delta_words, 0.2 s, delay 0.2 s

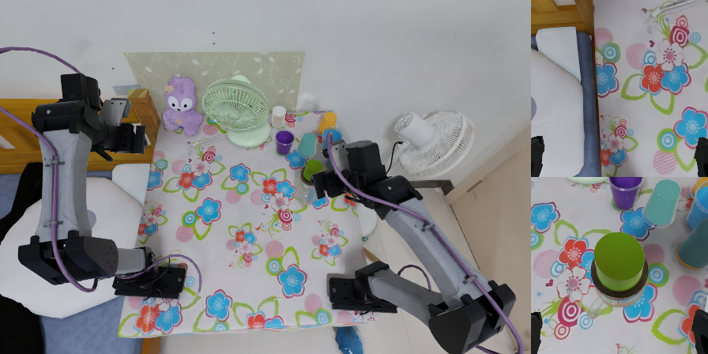R 190 670 429, -28 72 64, 92 0 39, 90. L -347 596 471, 1 88 48, 100 1 -2, 90. Camera 909, 2 85 53, 100 -3 0

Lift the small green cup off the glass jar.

R left 16 down 43 away 35 tipaway 0
